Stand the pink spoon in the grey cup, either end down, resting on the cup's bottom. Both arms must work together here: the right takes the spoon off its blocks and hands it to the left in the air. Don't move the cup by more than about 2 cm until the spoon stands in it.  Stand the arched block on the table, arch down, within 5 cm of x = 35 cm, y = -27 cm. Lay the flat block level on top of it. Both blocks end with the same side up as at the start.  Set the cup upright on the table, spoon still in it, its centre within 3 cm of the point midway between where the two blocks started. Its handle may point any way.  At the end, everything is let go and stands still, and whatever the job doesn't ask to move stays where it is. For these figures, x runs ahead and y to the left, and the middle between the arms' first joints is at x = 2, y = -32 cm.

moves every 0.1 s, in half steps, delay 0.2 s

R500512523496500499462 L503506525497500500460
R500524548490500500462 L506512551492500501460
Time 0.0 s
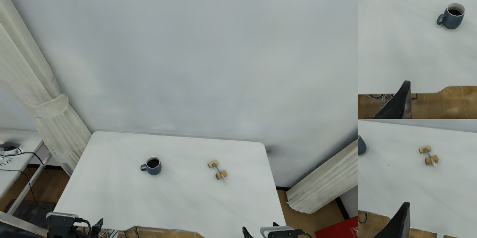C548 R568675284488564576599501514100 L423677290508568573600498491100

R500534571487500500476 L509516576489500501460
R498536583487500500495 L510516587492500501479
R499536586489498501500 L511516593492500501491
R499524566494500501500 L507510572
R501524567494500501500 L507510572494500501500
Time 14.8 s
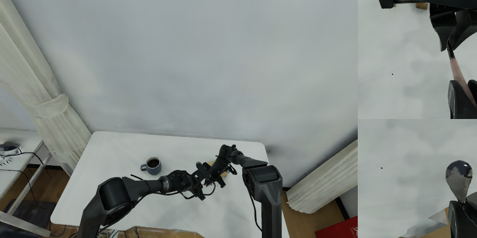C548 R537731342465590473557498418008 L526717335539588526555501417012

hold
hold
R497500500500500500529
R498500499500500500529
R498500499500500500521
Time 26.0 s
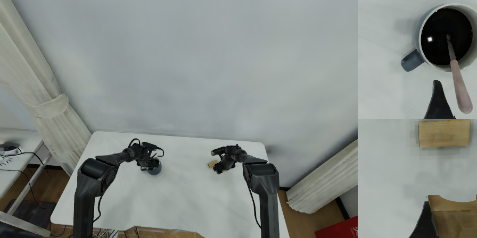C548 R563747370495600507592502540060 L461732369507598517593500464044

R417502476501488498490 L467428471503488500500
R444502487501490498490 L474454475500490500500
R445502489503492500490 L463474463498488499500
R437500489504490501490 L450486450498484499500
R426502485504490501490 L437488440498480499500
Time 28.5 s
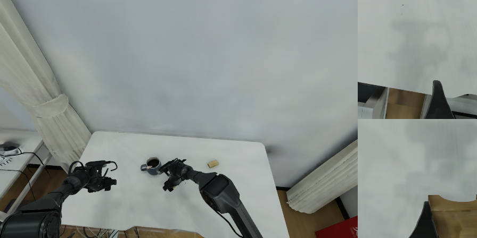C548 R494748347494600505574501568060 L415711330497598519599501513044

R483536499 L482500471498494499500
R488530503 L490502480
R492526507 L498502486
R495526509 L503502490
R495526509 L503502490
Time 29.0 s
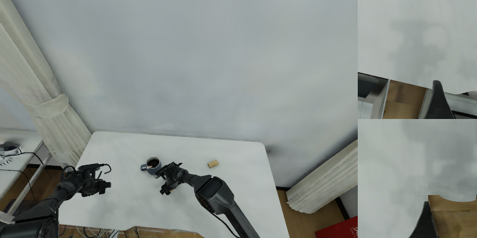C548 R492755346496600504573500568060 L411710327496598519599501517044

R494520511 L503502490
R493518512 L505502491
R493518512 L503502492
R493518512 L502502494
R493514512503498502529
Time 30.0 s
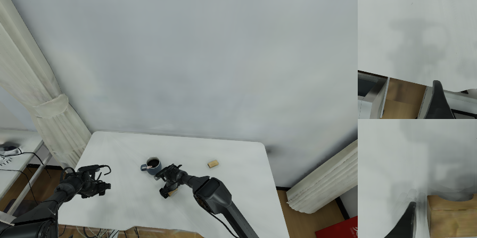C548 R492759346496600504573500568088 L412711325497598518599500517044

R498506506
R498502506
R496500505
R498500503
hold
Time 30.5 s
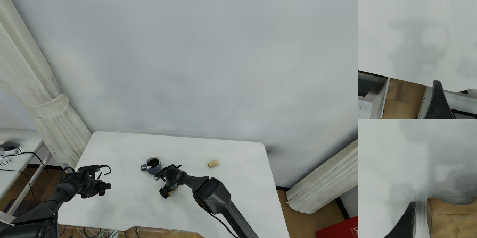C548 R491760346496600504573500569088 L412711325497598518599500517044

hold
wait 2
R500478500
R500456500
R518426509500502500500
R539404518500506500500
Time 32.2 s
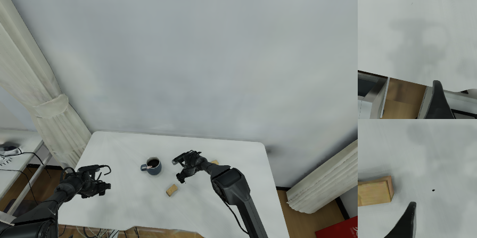C548 R517746362495600508581499559088 L412711325497598518599500517044

R577490541500512503500
R576490539500512503500
R576490542502514504500
R576490542502514504500
R576492539500512503500
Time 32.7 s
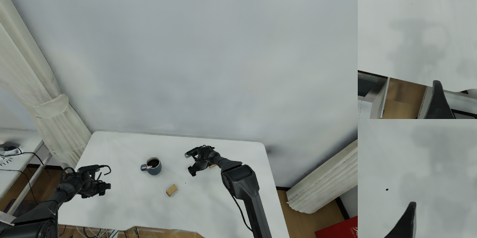C548 R533745371494599510585500553088 L412711325497598518599500517044

R573496537499512502500
R565498531499510502500
R555500521496510502500
R544500515496508502500
R534500509496506502500
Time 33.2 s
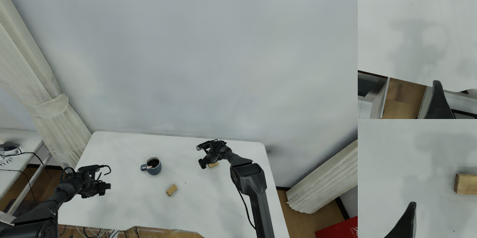C548 R547744381494599514588499547088 L412711325497598518599500517044

R526500505496506502500
R522500505496504502500
R519500502496504502500
R519498502496504502500
R517498501496504502500
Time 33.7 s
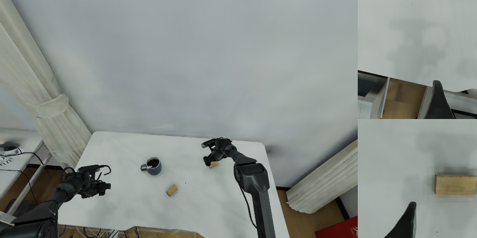C548 R553744384494599514590499544088 L412711325497598518599500517044

R516500502496504502500
R516500502496504502500
R511500499496504502500
R507500495496504502500
R501500493496504502500
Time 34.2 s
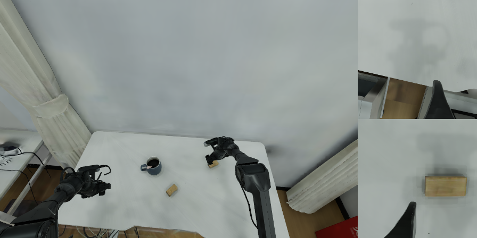C548 R556744385494599515590499543088 L412711325497598518599500517044

R501500493
R501500493495502503500
R499500492495502503500
R501500493
R501500496
hold
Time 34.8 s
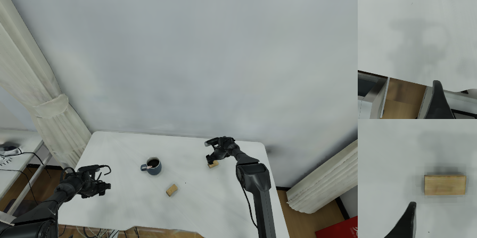C548 R556744385493599513591501542088 L412711325497598518599500517044

hold
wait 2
R497520510
R494540521
R493564525500502500500
R491578524
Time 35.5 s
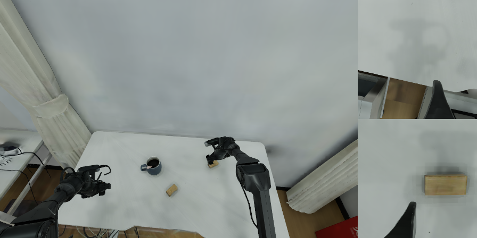C548 R556746386493599513591501542088 L412711325497598518599500517044

R492560514
R492544507
R495532503
R496526505
R495524503
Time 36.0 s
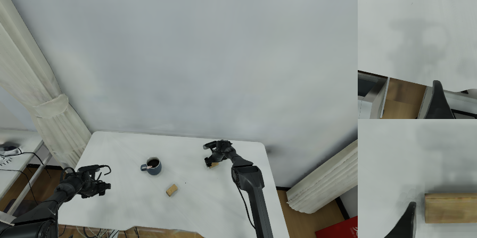C548 R555759388493599511591502542088 L412711325497598518599500517044

R495516503
R494506508
R495502509506502499460
R494502508504502498460
R495502506503502500470
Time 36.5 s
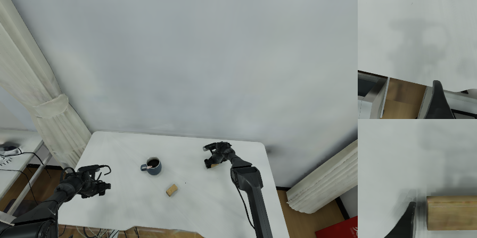C548 R555761388493599510591502542074 L412711325497598518599500517044

R495502506503500500485
R496502505503500500485
R498502503503500500485
R498478503
R500456500
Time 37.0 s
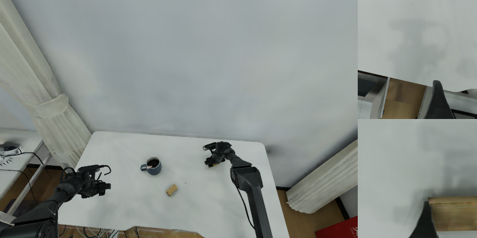C548 R555761389493599512591502541060 L412711325497598518599500517044

R486424486498496499490
R471396475
R451416459498492499490
R439448444498488499490
R436478436496488499490
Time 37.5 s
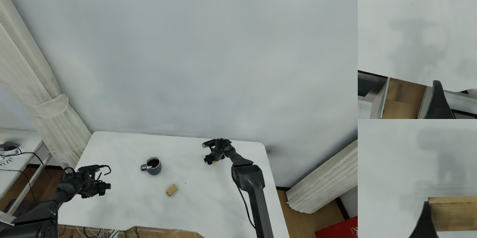C548 R551749387492599514591501542060 L412711325497598518599500517044

R434490438498488499490
R435490444501488498490
R434486448503488500490
R434486448503488500490
R434486448501488498490
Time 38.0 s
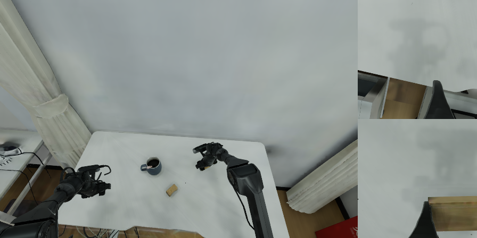C548 R537747374492599511587501550060 L412711325497598518599500517044

R435486446501488498490
R435486446501488498490
R434486445502490501490
R435488446502490501490
R435488446502490501490
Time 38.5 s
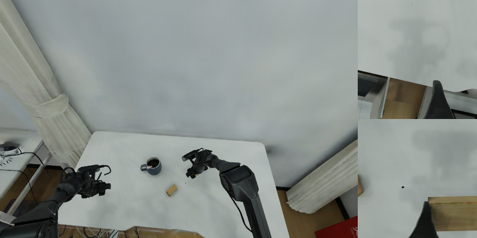C548 R523746363492599510582501557060 L412711325497598518599500517044

R434488445501488498490
R435488446501488498490
R437488448501488498490
R445488454501490498490
R454488461500492500490
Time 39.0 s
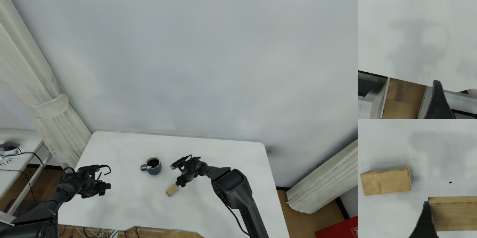C548 R509746352491599510577501563060 L412711325497598518599500517044

R465488467500494500490
R476490476
R480490480501496498490
R485490483
R487490484
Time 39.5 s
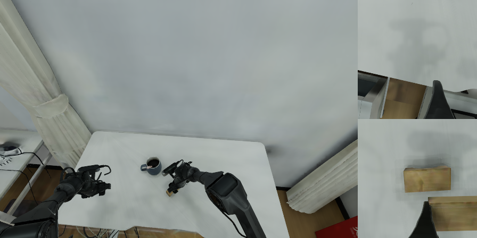C548 R500745345490599510575501566060 L412711325497598518599500517044

R490490487500496500490
R491490488
R491490488
R488490486500496500490
R493490489
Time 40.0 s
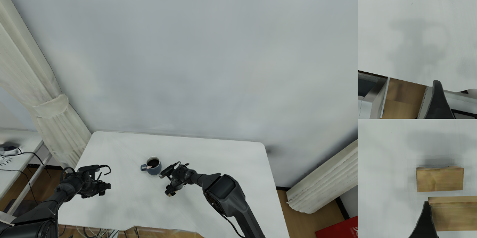C548 R498745343490599510574500568060 L412711325497598518599500517044

R497490495
R501490498
R503490500
R503490500
R503490500
R504492498
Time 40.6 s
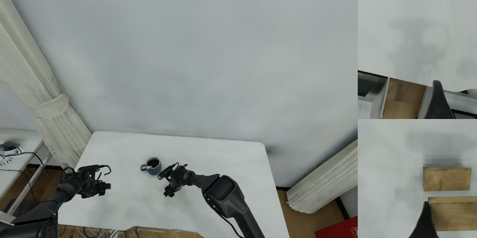C548 R496745342490599510573500569060 L412711325497598518599500517044

R505496497
R504500495
R502502497
hold
hold
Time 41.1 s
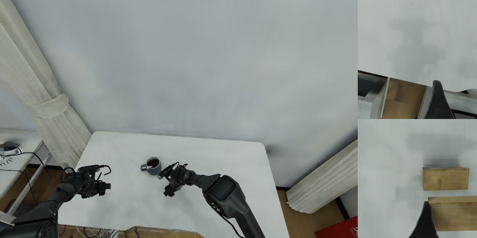C548 R496744342490599510573500569060 L412711325497598518599500517044

R490510513
R480518522
R474524530
R481520521
R487524513
R491524508
R494526508
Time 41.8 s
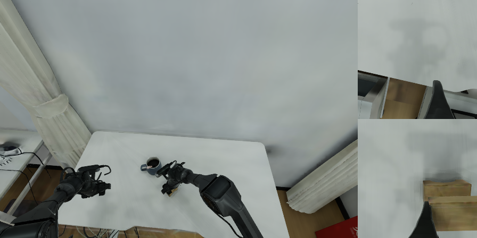C548 R493747346490599510573500569060 L412711325497598518599500517044

R495524506
R495520506
R492518507
R492520507
R492520507
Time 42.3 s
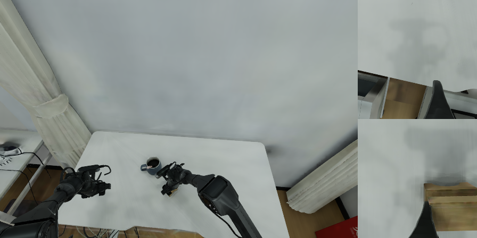C548 R493751345491599509573500569060 L412711325497598518599500517044

R492514507502498501531
R491508508503498502531
R491504508503498502522
R493504509
R493502509
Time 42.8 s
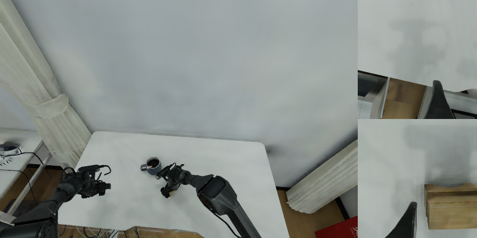C548 R493753345492599508573500569090 L412711325497598518599500517044

R493504509
R493504505
R495502503
hold
hold
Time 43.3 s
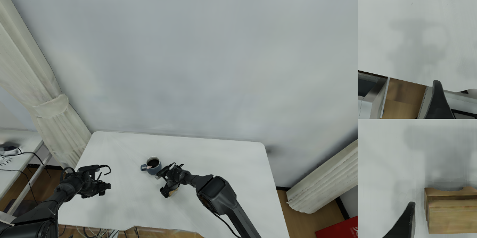C548 R492753346491599509572500569090 L412711325497598518599500517044

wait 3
R500486500508500506510
R499472502513500513510
R500452503522500520506
R498436506527500527500
R490436513534500532500
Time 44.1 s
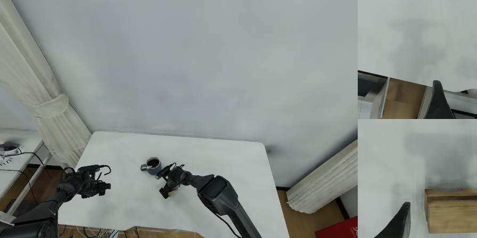C548 R492751346485598515572500569099 L412711325497598518599500517044

R485444516535500533500
R483456522535500533500
R481462521534502534500
R478464528534498534500
R479466537534494534500
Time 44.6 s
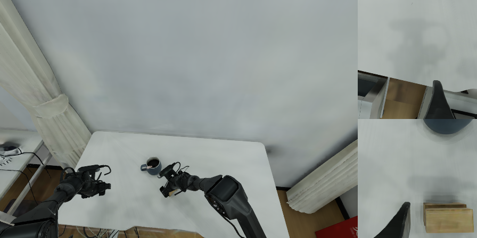C548 R489741349465586536571500571099 L412711325497598518599500517044

R476468550531486535500
R476476550525480533500
R484490533515484522500
R485492529512486517500
R483488528510486516500
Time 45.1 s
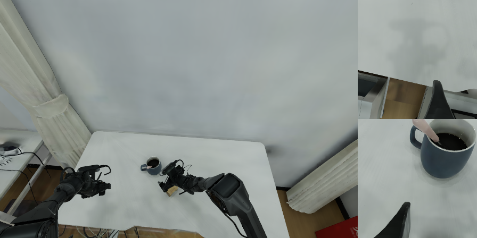C548 R484737358444568547564500577099 L412711325497598518599500517044

R483488528510488516500
R487490526509488515500
R491492518507492511500
R492492517505492509500
R490492515505494509500
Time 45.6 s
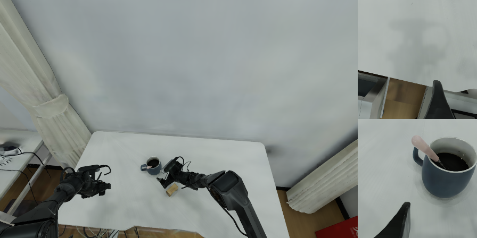C548 R481736363434559546558500582099 L412711325497598518599500517044

R492492517505494509500
R494492518505494509500
R496494512504496508500
R499496507501498506500
R500496503
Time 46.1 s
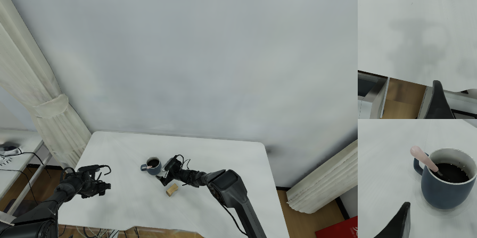C548 R479735366429554546554500584099 L412711325497598518599500517044

hold
R500496503
R500496503
hold
hold
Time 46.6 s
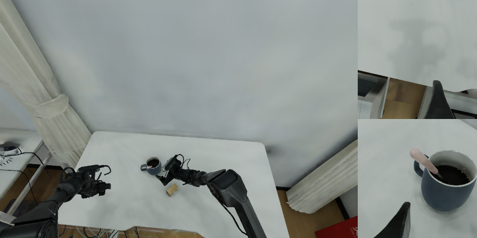C548 R479735366429553545554500584099 L412711325497598518599500517044

hold
hold
R488506516
R474514530
R458526543
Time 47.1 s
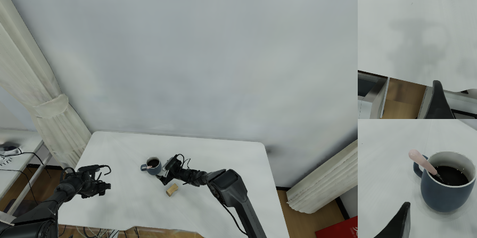C548 R478734367428553545554501584099 L412711325497598518599500517044

R451542546
R466538530497500495500
R463540521498500493500
R457540522498500493500
R458536521
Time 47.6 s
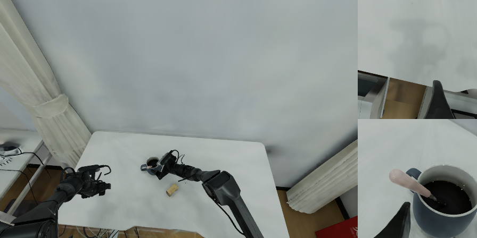C548 R471739376427551546554501584099 L412711325497598518599500517044

R468534515
R477528510
R483522509
R490516503
R496512499
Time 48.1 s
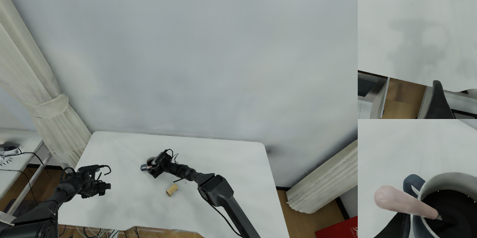C548 R464744380428552546554501584099 L412711325497598518599500517044

R498508499500502497463
R498508499500502497463
R500506497500502497476
R501506498500502497476
R501506498500502497476
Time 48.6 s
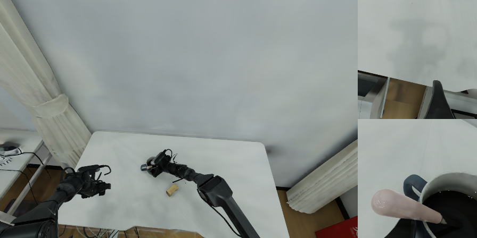C548 R463745380428552545553501585087 L412711325497598518599500517044

R501486498
R501466498
R501448498
R500432500
R496434505
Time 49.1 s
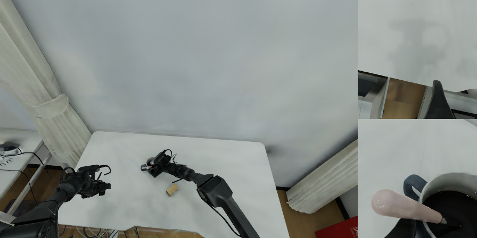C548 R464745379430555546555501584088 L412711325497598518599500517044

R489436507505498507490
R484438510507496511490
R483438512507496511490
R483438512507496511490
R483436512506498512490
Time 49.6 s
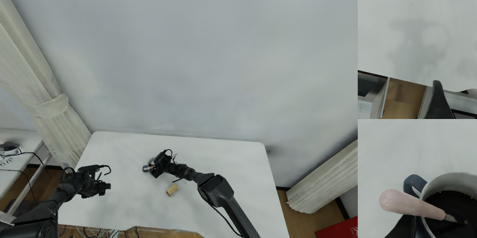C548 R466745378432559545555500584088 L412711325497598518599500517044

R483440512507498511490
R484448510507498511490
R488466506504498508490
R492484501502498507490
R494494501
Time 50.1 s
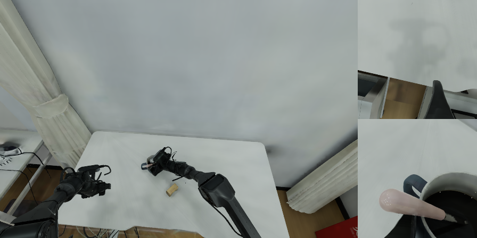C548 R464738379430555545554499584088 L412711325497598518599500517044

hold
hold
hold
hold
hold
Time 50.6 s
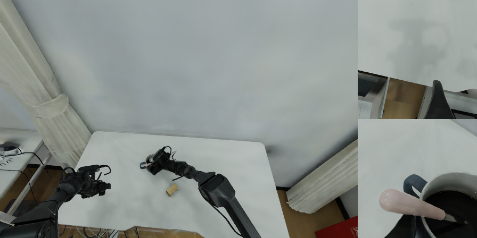C548 R463737379429554545554500584088 L412711325497598518599500517044

hold
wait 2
R526504500498504499490
R551504500498510499490
R577504499498514499490
R593498508500518500490
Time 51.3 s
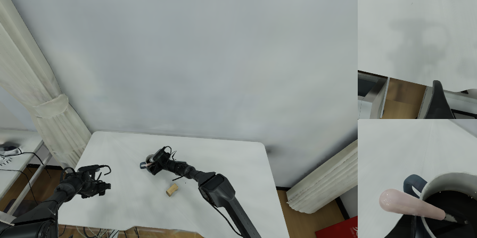C548 R465737379429554546555501584088 L412711325497598518599500517044

R589494509502518501490
R588492508502518501490
R586490504502516501490
R577492499502514501490
R580492499502514501490
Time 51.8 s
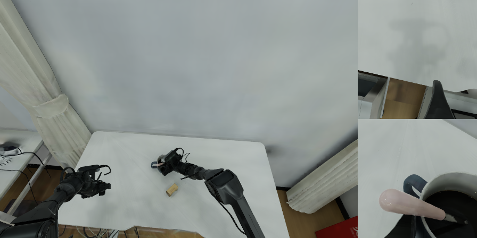C548 R483738380436555554565501576088 L412711325497598518599500517044

R585494498502514501490
R580494499502514501490
R582496499502514501490
R585496498502514501490
R579496496502514501490
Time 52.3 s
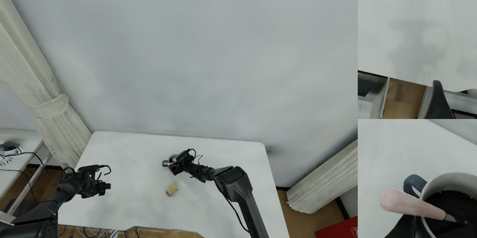C548 R499737380442555560573500569088 L412711325497598518599500517044

R582498496502514501490
R585498496502514501490
R579498494502514501490
R582498493502514501490
R585498493502514501490
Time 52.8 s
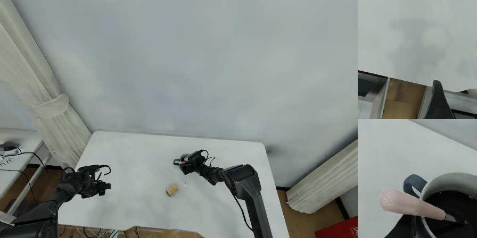C548 R516736381449555567580500561088 L412711325497598518599500517044

R579500494500514500490
R582500493499514502490
R585500493499514502490
R577500492500512503490
R579502491500512500490
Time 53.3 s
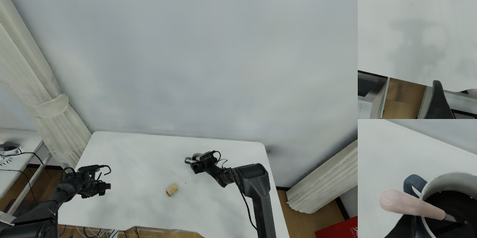C548 R532736382457554572586500551088 L412711325497598518599500517044

R578502488500512500490
R572502486500512500490
R577504487500512500490
R578504488500512500490
R574504487500510500490
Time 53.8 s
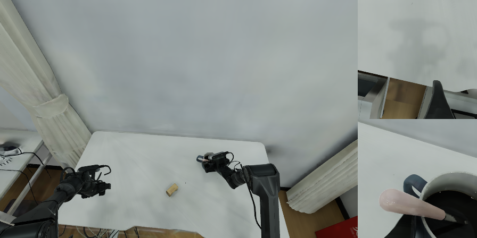C548 R549735382466554577592500540088 L412711325497598518599500517044

R557520486499506502490
R535532484499502502490
R518540484
R506540482497498500490
R500536484
